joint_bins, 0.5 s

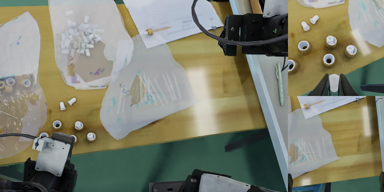R joints -13 78 98 -84 -5 -12, 278 -299 314, 46 -1 -89, 1 -100 2, 98. L joints -93 59 23 -34 -46 -68, 111 60 81, 70 -28 -65, -31 -95 7, 13. Camera -1 -6 719, 36 -18 -91, -7 -98 17

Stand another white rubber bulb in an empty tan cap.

128 128 128 128 128 128 255 102 152 113 147 95 96 20
